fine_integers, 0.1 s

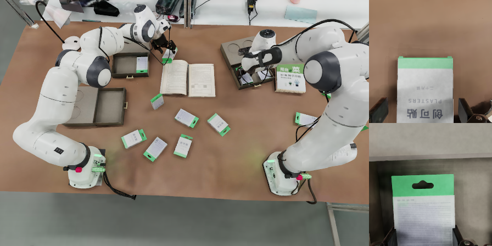R 550 -373 24, 0 0 -100, 31 -95 0, 69. L 706 122 41, 2 -34 -94, -25 -91 32, 88. Camera -168 -12 1073, 35 1 -94, 3 -100 0
54982,-37320,2432,-30986,-4956,5,6862,70595,12160,4122,27767,-3491,949,8753

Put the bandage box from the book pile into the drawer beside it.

55100,-37245,2727,-30995,-4951,-19,7847,70729,11663,3140,27746,-3434,991,8740
